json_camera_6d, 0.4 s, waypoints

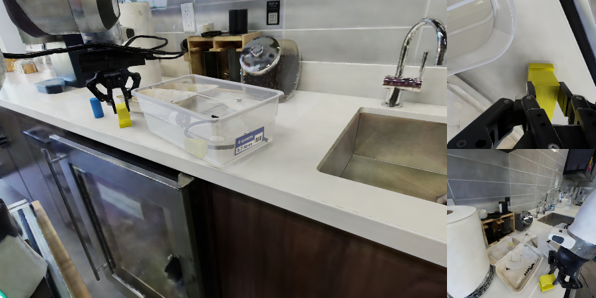R -282 -114 736, -1 79 62, -92 24 -31, 30. Camera 273, -6 -89 -46
{"arm": {"position": [-0.282, -0.114, 0.736], "rotation": [0.392, 0.571, -0.721, -0.920, 0.236, -0.313], "gripper": 0.030}}

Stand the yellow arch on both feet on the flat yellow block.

{"arm": {"position": [-0.284, -0.106, 0.741], "rotation": [0.376, 0.594, -0.711, -0.926, 0.222, -0.304], "gripper": 0.000}}
